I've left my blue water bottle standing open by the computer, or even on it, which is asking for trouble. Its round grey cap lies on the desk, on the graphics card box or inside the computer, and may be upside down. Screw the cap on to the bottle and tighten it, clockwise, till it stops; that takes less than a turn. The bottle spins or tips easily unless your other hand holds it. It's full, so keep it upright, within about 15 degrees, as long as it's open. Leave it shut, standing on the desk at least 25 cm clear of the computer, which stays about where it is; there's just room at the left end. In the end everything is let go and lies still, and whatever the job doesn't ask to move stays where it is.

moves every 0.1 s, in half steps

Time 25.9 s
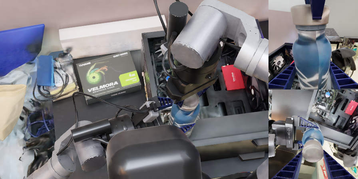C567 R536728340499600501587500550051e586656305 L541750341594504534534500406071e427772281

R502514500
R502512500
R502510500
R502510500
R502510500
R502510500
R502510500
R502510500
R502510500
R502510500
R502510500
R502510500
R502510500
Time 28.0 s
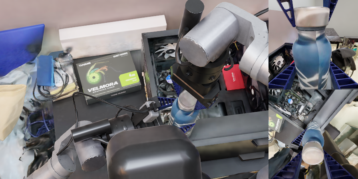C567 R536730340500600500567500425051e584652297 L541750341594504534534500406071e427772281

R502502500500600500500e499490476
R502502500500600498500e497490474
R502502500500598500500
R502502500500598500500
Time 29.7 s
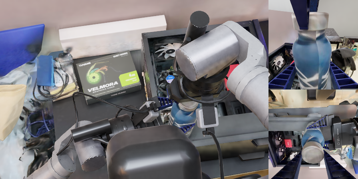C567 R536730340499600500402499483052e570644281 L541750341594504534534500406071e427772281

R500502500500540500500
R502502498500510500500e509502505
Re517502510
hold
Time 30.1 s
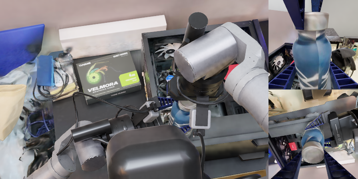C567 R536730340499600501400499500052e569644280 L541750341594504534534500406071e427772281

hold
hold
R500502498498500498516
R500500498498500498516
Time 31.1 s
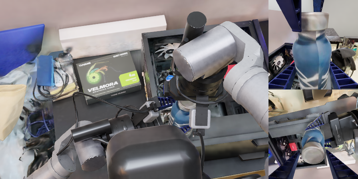C567 R536730340500600500400500500069e569644280 L541750341594504534534500406071e427772281

R500476500500500500507
R500470500e529504508
R498478500e536506514
R496480501500498502506
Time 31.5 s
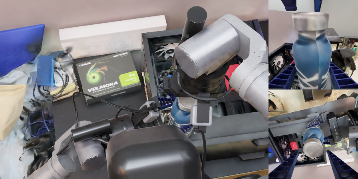C567 R536725340500600500400500500075e573645282 L541750341594504534534500406071e427772281

R500474500500500500506
R500470500
R498474500e528508517
R498474500e535510524
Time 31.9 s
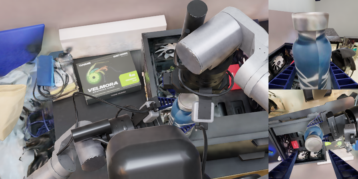C567 R536720340500600500400500501080e576646283 L541750341594504534534500406071e427772281

R496472499
R498470498
R500478500
R500478500e512506513
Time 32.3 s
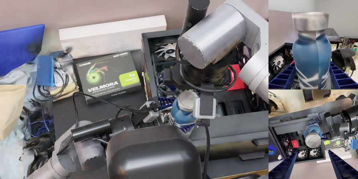C567 R536715340500600500400500501080e577646285 L541750341594504534534500406071e427772281

R500474500e512506515
R498472500
R500484500
R500496500
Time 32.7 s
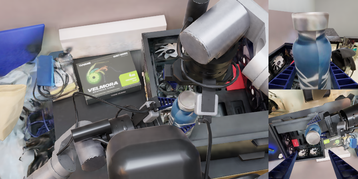C567 R536711340500600500400500501080e579647286 L541750341594504534534500406071e427772281

hold
hold
L500480500
L500462500
L493438507502496500490
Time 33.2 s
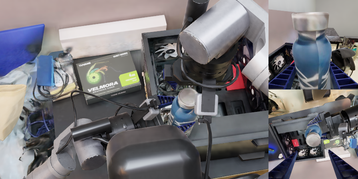C567 R536711340500600500400500501080e579647286 L541747342594505535535499406071e427772283

L482428514502492498490
L463450529504486498490
L449480539504480499490
L441496546502476500490
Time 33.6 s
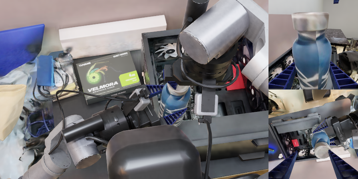C567 R536711340500600500400500501080e579647286 L534740348590505544544500410071e427771284

L467494524500486498490
L467496522500488498490
L452496534502482500490
L439496546502476500490
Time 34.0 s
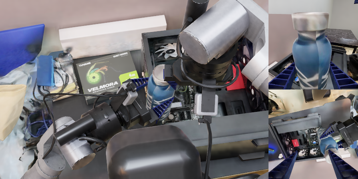C567 R536711340500600500400500500080e579647286 L523740356582505557557500418071e426772280

L467496524500486498490
L464502519500486498490
L449506525502482500490
L435510530502478500490
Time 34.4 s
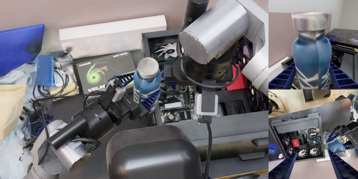C567 R536711340500600500400500500080e579647286 L513742362574505567567500426071e425774275

L462502517500486498490
L463508509500488498490
L449516509502484500490
L433528513502480500490
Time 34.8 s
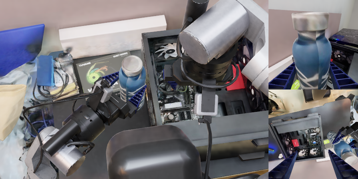C567 R536711340500600500400500500080e579647286 L505745365567505574574500433071e424775269

L462514505502490500490
L464518499500490500490
L451526496502488498490e499506444
L439538496500484500490
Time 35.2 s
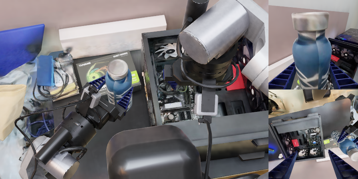C567 R536711340500600500400500500080e579647286 L493751365559504580581500441071e423776258

L463522497500490500490
L467520492502492500490
L454528490502490498490
L444546487498488498490
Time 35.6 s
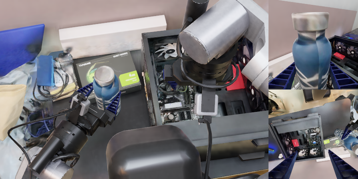C567 R536711340500600500400500500080e579647286 L484757364553504585585500447071e422775248

L467526492500494500490
L466526490500494500490
L456530488502490500490
L444546485498488500490
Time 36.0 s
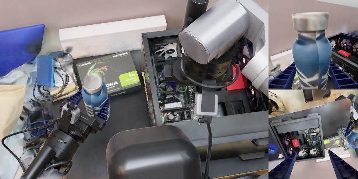C567 R536711340500600500400500500080e579647286 L476765361548504588588500452071e419772239

L466526490500492498490
L467526492500492500490
L456532489502490500490
L444546485500488500490
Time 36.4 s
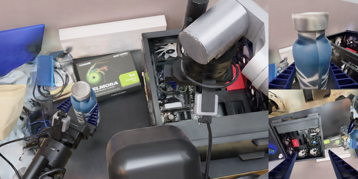C567 R536711340500600500400500500080e579647286 L468770360542504591591500458071e418770233

L466526490500494498490
L469526492500494498490
L456532489502490500490
L446548485498488500490
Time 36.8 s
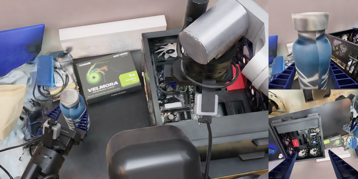C567 R536711340500600500400500500080e579647286 L458779357535504594594500465071e416766227

L470528490498492500490
L471526492500492500490
L456532489502490500490
L448546487500490500490
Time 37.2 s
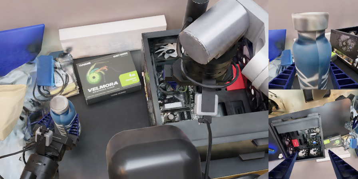C567 R536711340500600500400500500080e579647286 L449786355529504596596501471071e415763225

L471528492
L481528494500496498490
L483530496
L483534496500496500490
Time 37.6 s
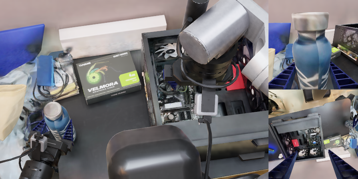C567 R536711340500600500400500500080e579647286 L444793353526505597597500474071e413762225

L488522500e502506504
L496510501
L500508502
L502508504
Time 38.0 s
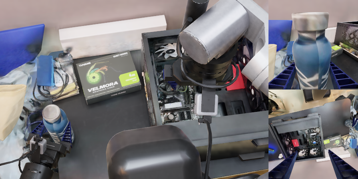C567 R536711340500600500400500500080e579647286 L443796353525505597597500475071e414763225

L502510504
L502508504
L502508504
L502508504
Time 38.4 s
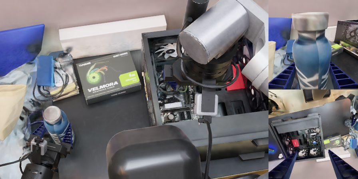C567 R536711340500600500400500500080e579647286 L443800353525504597597500475071e413763226

L504506503
L504504501
L502504500
L502504500
L502504500
L502504500
L502504500
L502504498
L502504498
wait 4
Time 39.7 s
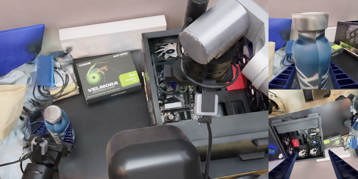C567 R536711340500600500400500500080e579647286 L443799354525503597597500475071e414764227

L500502500498500500522
L500502500498500500522
L500496500502498500515
L498494500
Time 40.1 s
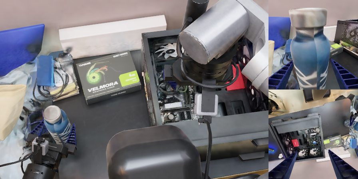C567 R536711340500600500400500500080e579647286 L443801353525504597597500475091e414764227

L498496500
hold
hold
L496496482
L491494465
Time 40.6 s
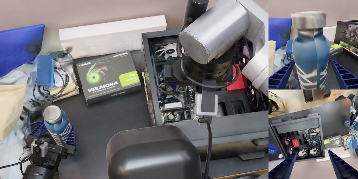C567 R536711340500600500400500500080e579647286 L443800352524504597597500476091e414764226

L488492451500500500508
L488492451500500500508
L488494457
L493496477
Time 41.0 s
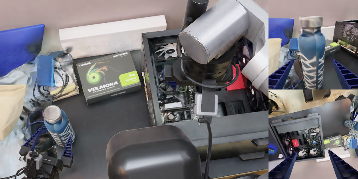C567 R536711340500600500400500500080e579647286 L440799342524504597597500476098e412757219

L495496480500500500505
L495494478500500500505
L495496478
L496496482
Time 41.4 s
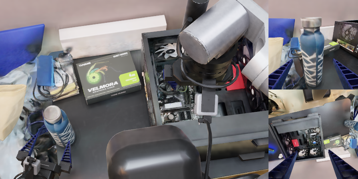C567 R536711340500600500400500500080e579647286 L440798339524504597597500476102e411754216

L496496484
L496496486
L496496486
L496496486
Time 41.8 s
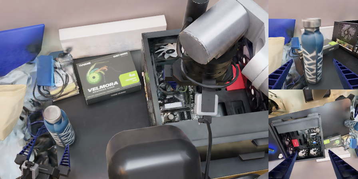C567 R536711340500600500400500500080e579647286 L439797336524504597597500476102e411752215

L497498490
hold
hold
hold
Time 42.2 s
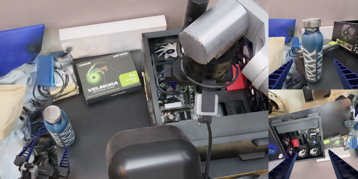C567 R536711340500600500400500500080e579647286 L438797334524504597597500476102e411751214

hold
hold
hold
hold
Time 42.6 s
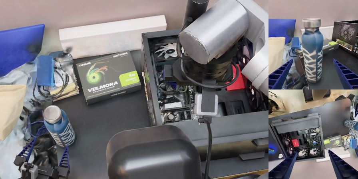C567 R536711340500600500400500500080e579647286 L438797334524504597597500476102e411751214

hold
hold
hold
hold
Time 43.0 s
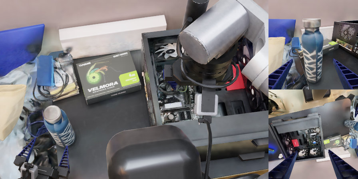C567 R536711340500600500400500500080e579647286 L438797334524504597597500476102e411751214

hold
hold
hold
hold
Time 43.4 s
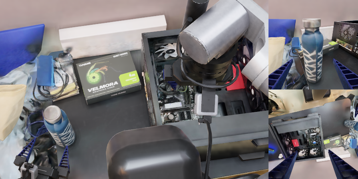C567 R536711340500600500400500500080e579647286 L438797334524504597597500476102e411751214

done
